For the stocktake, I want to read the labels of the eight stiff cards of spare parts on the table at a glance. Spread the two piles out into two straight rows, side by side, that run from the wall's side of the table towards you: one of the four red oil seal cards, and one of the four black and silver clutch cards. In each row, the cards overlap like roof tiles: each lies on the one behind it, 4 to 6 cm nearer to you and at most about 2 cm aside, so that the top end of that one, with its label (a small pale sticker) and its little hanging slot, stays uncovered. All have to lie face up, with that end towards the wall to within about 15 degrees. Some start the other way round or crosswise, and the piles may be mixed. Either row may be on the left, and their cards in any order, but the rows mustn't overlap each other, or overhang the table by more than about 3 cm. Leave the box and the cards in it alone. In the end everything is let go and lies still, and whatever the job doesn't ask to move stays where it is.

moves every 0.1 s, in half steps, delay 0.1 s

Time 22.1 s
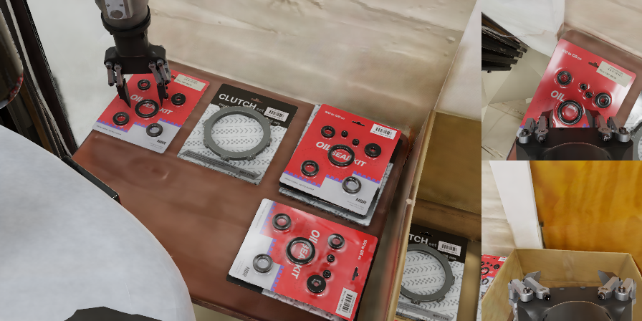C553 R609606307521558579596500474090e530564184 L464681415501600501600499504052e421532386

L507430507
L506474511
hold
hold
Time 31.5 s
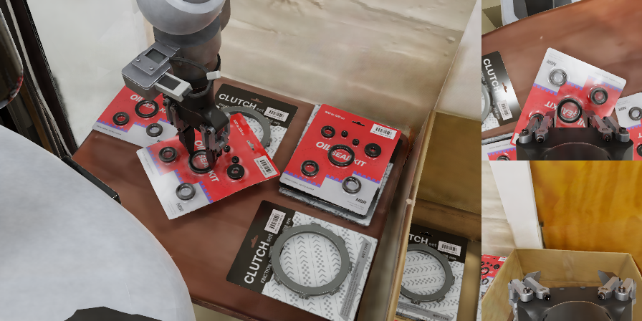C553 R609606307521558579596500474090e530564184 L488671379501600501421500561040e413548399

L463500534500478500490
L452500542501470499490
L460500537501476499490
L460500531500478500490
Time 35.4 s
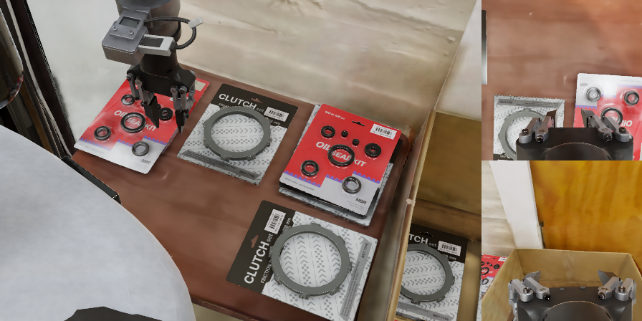C553 R609606307521558579596500474090e530564184 L478670390500600501407500536037e399551399

L555504459500528500494
L550504465500524500500
L550504465500524500500
L555504459500528500500
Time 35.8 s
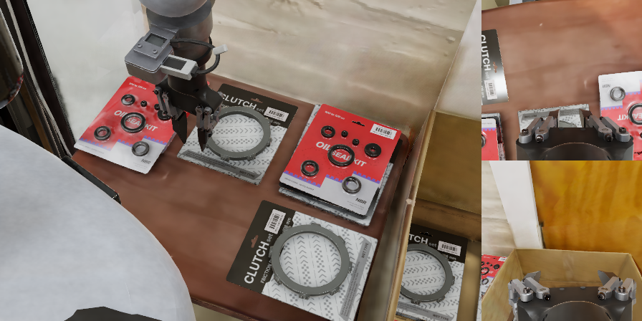C553 R609606307521558579596500474090e530564184 L487671384500600500413500550031e411550400

L548504463500524500500
L550504465500524500500
L555504459500528500500
L550504462500524500500
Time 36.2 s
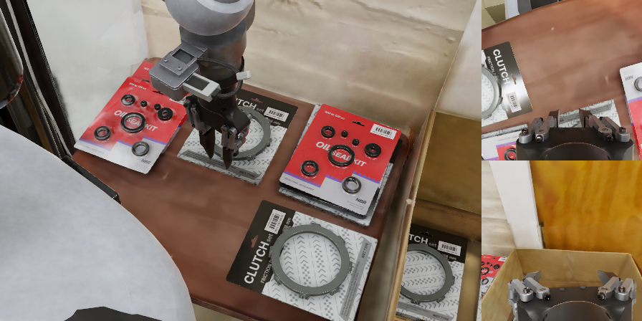C553 R609606307521558579596500474090e530564184 L497671376500600500424500565031e423549399

L550504465500524500500
L557504461499526499500
L551504461499524499500
L550502462500524500500
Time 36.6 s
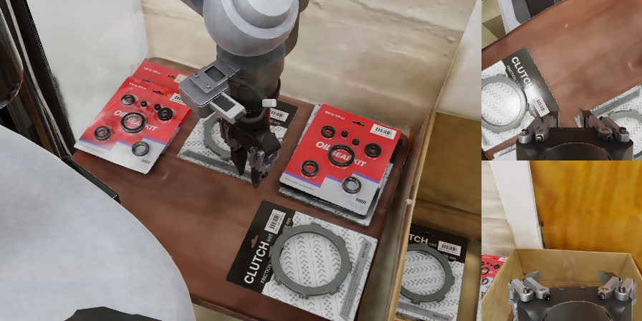C553 R609606307521558579596500474090e530564184 L508672368500600500438500579031e437550397

L552502462500524500500
L550502465500522500500e548524497
L528502480500512500500e523526506
L524502479499510499500
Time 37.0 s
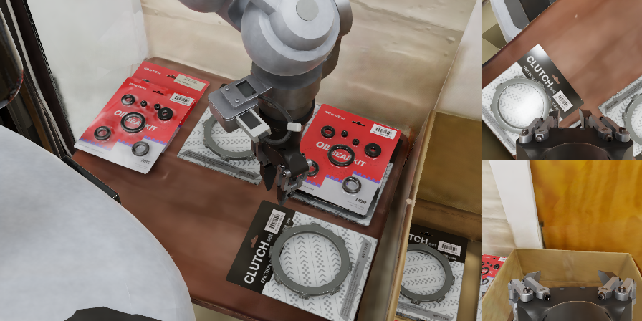C553 R609606307521558579596500474090e530564184 L516672363500600500449500586031e445552396

L526500480499512499500
L526500480500512500500
L521500485500510500500e517524506
L517500486500508500500e510528510
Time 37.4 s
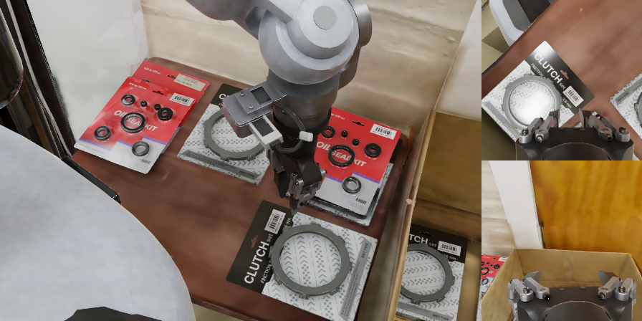C553 R609606307521558579596500474090e530564184 L520672359500600500456500590031e449555396

L514502486499506499500
L514500489499506499500
L513500487500506500500
L514500489500506500500
